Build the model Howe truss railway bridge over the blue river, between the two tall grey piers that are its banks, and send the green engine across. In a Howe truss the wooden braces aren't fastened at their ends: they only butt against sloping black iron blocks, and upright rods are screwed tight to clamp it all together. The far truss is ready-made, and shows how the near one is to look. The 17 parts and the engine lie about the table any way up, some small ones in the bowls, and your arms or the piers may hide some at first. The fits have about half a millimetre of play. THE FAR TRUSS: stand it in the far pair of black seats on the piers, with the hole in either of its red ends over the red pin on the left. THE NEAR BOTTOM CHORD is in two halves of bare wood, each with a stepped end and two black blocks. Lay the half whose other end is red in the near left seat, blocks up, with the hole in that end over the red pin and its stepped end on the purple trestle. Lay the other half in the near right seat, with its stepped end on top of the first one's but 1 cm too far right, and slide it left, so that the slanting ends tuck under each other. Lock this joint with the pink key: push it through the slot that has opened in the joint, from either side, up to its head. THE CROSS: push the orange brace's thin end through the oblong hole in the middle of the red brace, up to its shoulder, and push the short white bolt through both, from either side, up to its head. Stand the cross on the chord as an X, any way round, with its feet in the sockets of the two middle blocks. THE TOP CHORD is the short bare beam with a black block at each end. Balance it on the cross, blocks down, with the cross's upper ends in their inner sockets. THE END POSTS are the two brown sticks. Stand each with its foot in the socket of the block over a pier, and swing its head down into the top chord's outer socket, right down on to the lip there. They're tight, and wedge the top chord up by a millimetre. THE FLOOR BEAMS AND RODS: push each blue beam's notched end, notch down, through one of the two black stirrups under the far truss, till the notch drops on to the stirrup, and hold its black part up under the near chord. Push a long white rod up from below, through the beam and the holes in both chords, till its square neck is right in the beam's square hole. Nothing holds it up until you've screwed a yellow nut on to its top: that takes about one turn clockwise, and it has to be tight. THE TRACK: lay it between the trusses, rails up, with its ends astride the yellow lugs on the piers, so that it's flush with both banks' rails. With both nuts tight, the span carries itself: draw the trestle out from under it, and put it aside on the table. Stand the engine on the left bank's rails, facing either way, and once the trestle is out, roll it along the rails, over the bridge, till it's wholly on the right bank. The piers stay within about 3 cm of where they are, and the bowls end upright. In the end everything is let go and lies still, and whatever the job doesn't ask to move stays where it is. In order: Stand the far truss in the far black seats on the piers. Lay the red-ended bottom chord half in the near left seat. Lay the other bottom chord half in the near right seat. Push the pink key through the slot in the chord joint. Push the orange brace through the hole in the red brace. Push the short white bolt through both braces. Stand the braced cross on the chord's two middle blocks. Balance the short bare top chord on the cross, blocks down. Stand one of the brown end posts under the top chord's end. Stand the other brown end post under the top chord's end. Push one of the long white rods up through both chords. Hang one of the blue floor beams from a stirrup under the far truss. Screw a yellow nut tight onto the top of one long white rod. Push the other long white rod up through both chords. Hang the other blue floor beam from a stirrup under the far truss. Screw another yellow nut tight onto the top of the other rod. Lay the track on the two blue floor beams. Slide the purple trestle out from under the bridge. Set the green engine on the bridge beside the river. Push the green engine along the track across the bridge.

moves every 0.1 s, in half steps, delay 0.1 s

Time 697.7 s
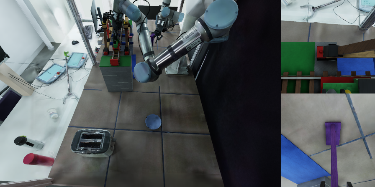C555 R539697560467576445586500449037 L449641477474597499498500600025

L498496542499500486500
L498498542499500490500
L499498546500500492500
L501498548500500494500
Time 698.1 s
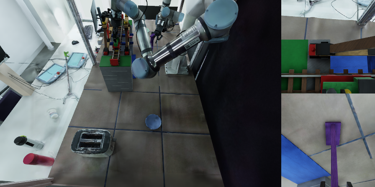C555 R539697560467576445586500449037 L448640481479598499498500600025

L501500552500500494500
L501500546
L501500546
L501500546
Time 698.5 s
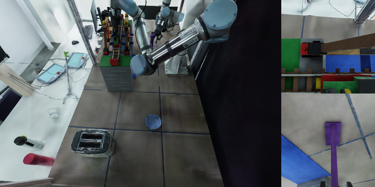C555 R539697560467576445586500449037 L448640486481598499498500600025

L499500548
L499500550
L499500552
L499498546
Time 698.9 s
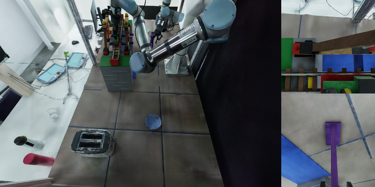C555 R539697560467576445586500449037 L448640493482598499498500600025

L499498546
L499498546
L499500548
L499500550
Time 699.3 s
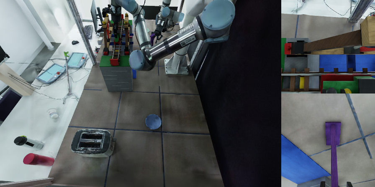C555 R539697560467576445586500449037 L448640498482598499498500600025

L499500552
L501500546
L501498546
L499498546
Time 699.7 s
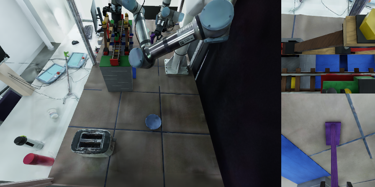C555 R539697560467576445586500449037 L448640504482598499498500600025

L499498548
L499498550
L499500552
L499500546
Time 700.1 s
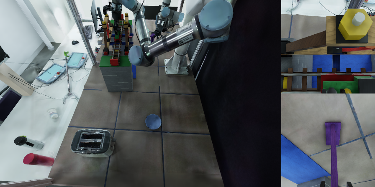C555 R539697560467576445586500449037 L448640509482598499498500600025

L499500546
L499500546
L499498548
L501498550
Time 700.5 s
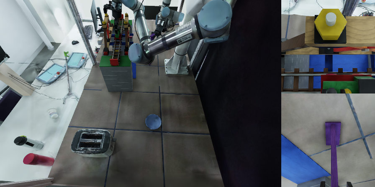C555 R539697560467576445586500449037 L448640514482598499498500600025

L501498552
L501498546
L501500546
L499500546
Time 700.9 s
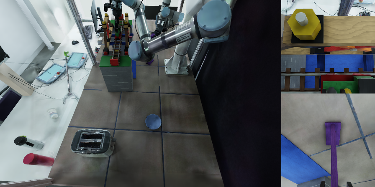C555 R539697560467576445586500449037 L448640519482598499498500600025

L499500548
L499498550
L499498552
L501498546
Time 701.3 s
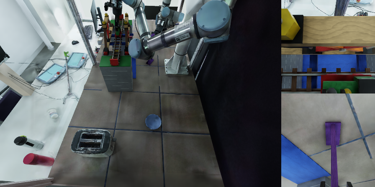C555 R539697560467576445586500449037 L448640525482598499498500600025

L501498546
L501498546
L499498548
L499498550
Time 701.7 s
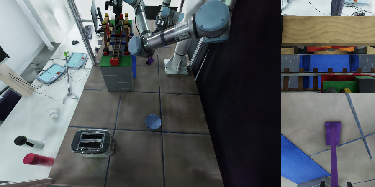C555 R539697560467576445586500449037 L448640530482598499498500600025

L499498552
L501500546
L501500546
L501500546
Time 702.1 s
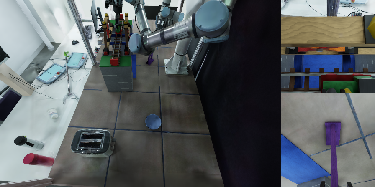C555 R539697560467576445586500449037 L447640536482598499498500600025

L501498548
L499498550
L499498552
L499498546
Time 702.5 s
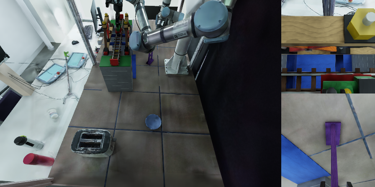C555 R539697560467576445586500449037 L447640542482598499498500600025

L501498546
L501498548
L501498550
L501498550
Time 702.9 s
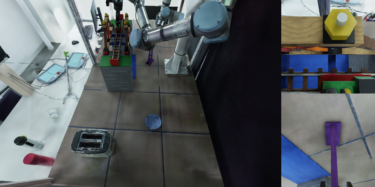C555 R539697560467576445586500449037 L447640547482598499498501600025

L501498552
L501498546
L501498546
L501498546
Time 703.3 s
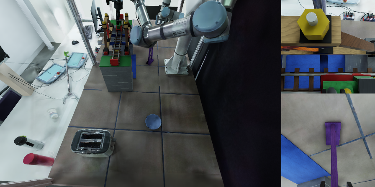C555 R539697560467576445586500449037 L447640553482598499498501600025

L499498548
L499498550
L499498552
L501498546
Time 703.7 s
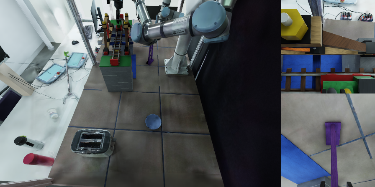C555 R539697560467576445586500449037 L447640558482598499498501600025

L501498546
L501498546
L501498548
L501498550
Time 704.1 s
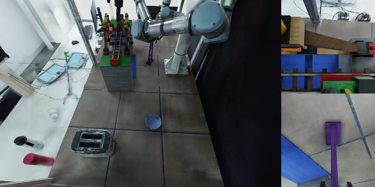C555 R539697560467576445586500449037 L447641563482598499498501600025

L501498552
L501498546
L501498546
L501498546500500502500
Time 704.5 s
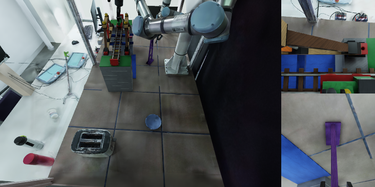C555 R539697560467576445586500449037 L447641569482598499498501600025

L501498548
L501498550500500504500
L501498552500500506500
L501498546
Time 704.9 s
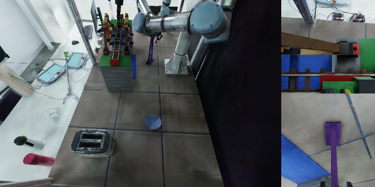C555 R539697560467576445586500449037 L446641575481598499498500600025

L501498546500500508500
L501498546501500510500
L499498548501500512500
L499496546501500512500
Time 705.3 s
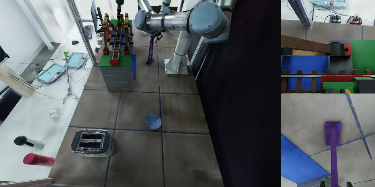C555 R539697560467576445586500449037 L446641580477597499498500600025

L498496544501500512500
L500496542501500510500
L500496534501500510500
L502498532500500508500
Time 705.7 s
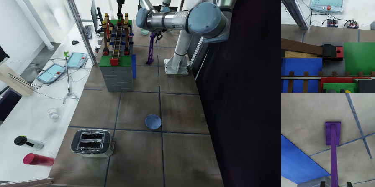C555 R539697560467576445586500449037 L446641585473596499497500600025

L502498528500500506500
L502498528498500506500
L501498526
L501498524
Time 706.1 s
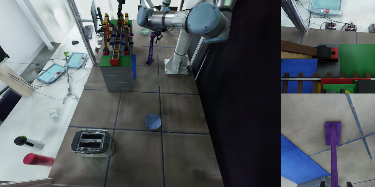C555 R539697560467576445586500449037 L446641588470595499497500600025

L501496522500500504500
L501496520
L501496518
L501498514
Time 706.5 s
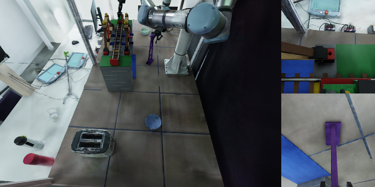C555 R539697560467576445586500449037 L446641591469595499497500600025

L501498514500500502500
L501498512
L501498512500500504500
L501496512
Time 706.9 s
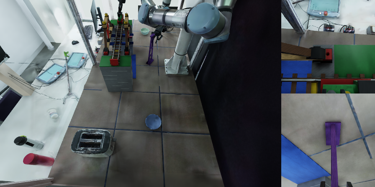C555 R539697560467576445586500449037 L446641592468595499497500600025

L501496512
L501496512
L503498512
L503498510
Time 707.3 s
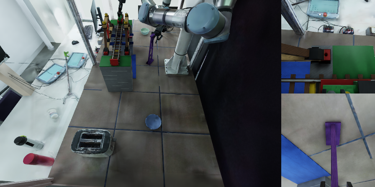C555 R539697560467576445586500449037 L446641593467594499497500600025

L503498510
L503498510
L501496510500502502500
L501496510
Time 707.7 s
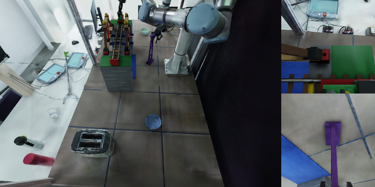C555 R539697560467576445586500449037 L446641594467594499497500600025

L501496510
L501496510
L502498508
L502498506
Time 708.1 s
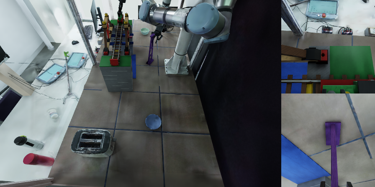C555 R539697560467576445586500449037 L445641595466594499498500600025

L502498504
L502498502
L502498502
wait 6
L504488500500498500505
L508478500500498500505
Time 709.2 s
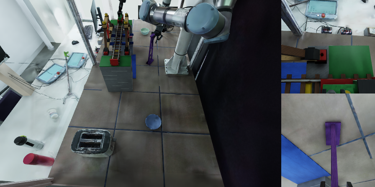C555 R539697560467576445586500449037 L446640596466594499498500600025

L510470499500500500505
L512460501500500500535
L512454501500500500530
L510450499500500500530
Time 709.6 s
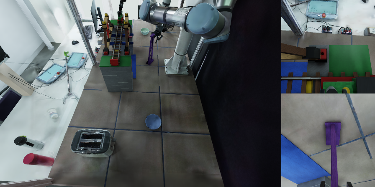C555 R539697560467576445586500449037 L448637596466594499498500600030

L510448499500500502529
L510448499500500502514
L508456500
L506456500
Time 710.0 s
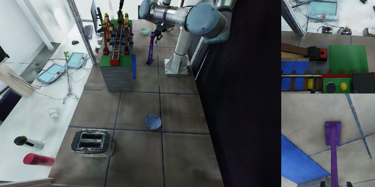C555 R539697560467576445586500449037 L449632596466594499498501600060

L506454498
L506452498
L508450498
L508448500
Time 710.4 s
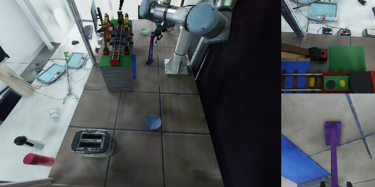C555 R539697560467576445586500449037 L450628596466594499498501600060

L508448500
L508446500
L508452500
L508452500
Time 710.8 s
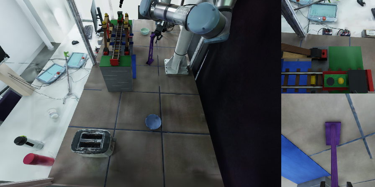C555 R539697560467576445586500449037 L451622596466594499498501600060

L508452498
L508450498
L508450498
L508454500
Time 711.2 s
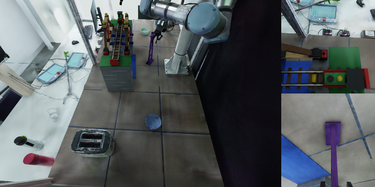C555 R539697560467576445586500449037 L453617596466594499498501600060

L504466500
L502476500
L500486498
L498492496
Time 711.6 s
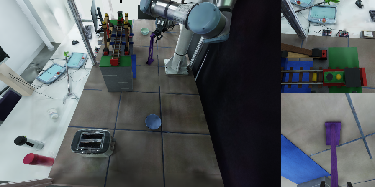C555 R539697560467576445586500449037 L454612596465594499498500600060

L496496496
L496496498
L498496500
hold
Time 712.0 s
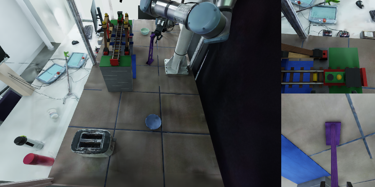C555 R539697560467576445586500449037 L454612596465594499498501600060

hold
hold
hold
hold
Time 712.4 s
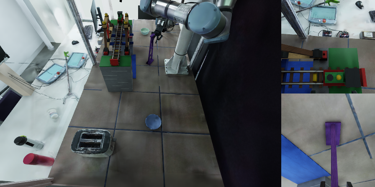C555 R539697560467576445586500449037 L454611596465594499498500600060

hold
hold
hold
hold
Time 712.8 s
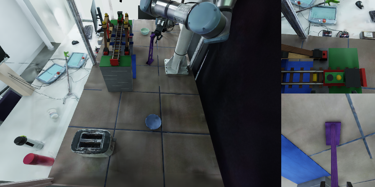C555 R539697560467576445586500449037 L453611596465594499498500600060

hold
hold
hold
hold
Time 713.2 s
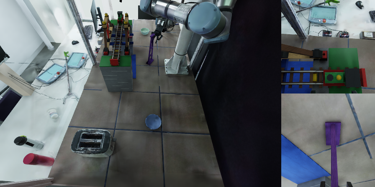C555 R539697560467576445586500449037 L453611596465594499498500600060

hold
hold
hold
hold
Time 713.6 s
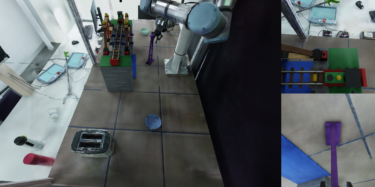C555 R539697560467576445586500449037 L453611596465594499498500600060

done
